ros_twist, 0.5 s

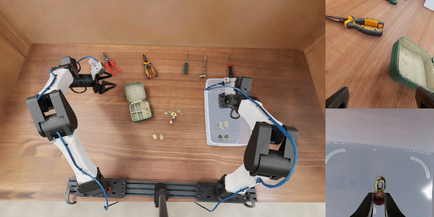R 417 -291 44, 49 3 -87, 11 -99 3, 13. L 471 255 95, 33 -81 -48, -86 -47 20, 68. Camera 31 -4 857, 37 1 -93, 3 -100 0

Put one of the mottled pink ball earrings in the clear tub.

right_twist: {linear: {x: -0.002, y: 0.000, z: -0.004}, angular: {x: 0.00, y: 0.02, z: 0.01}}
right_gripper: {position: 0.010}
left_twist: {linear: {x: 0.000, y: 0.000, z: 0.000}, angular: {x: 0.00, y: 0.00, z: 0.00}}
left_gripper: {position: 0.069}
